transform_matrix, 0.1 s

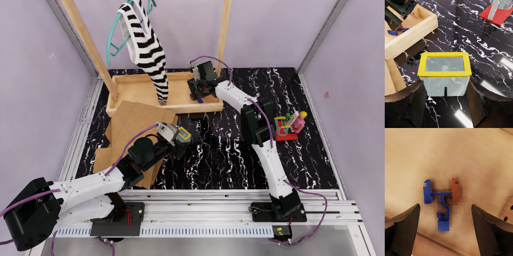R 557 -6 48, 58 37 -72, 52 -85 -2, 71. L 246 56 158, 69 -70 -16, -71 -70 0, 54. Camera -118 7 853, 51 2 -86, 0 -100 -2
right matrix: 0.625 0.520 0.583 0.557 0.363 -0.854 0.372 -0.006 0.691 -0.021 -0.722 0.048; gripper: 0.071
left matrix: 0.110 -0.711 0.695 0.246 -0.113 -0.704 -0.702 0.056 0.987 -0.001 -0.158 0.158; gripper: 0.054

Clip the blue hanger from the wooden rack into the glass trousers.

right matrix: 0.602 0.557 0.572 0.558 0.397 -0.830 0.391 -0.003 0.693 -0.008 -0.721 0.041; gripper: 0.072
left matrix: 0.109 -0.711 0.695 0.246 -0.114 -0.703 -0.702 0.056 0.987 -0.002 -0.158 0.158; gripper: 0.014
